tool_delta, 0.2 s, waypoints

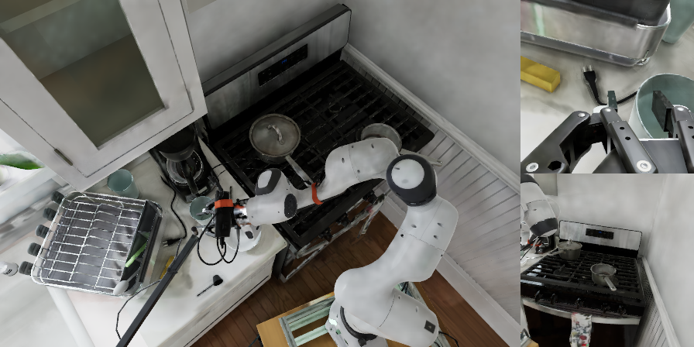R -197 1072 352, -84 54 4, -5 -15 99, 40. Camera 1198, 0 90 44, 100 0 0

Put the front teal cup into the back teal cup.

R503503504498501502460
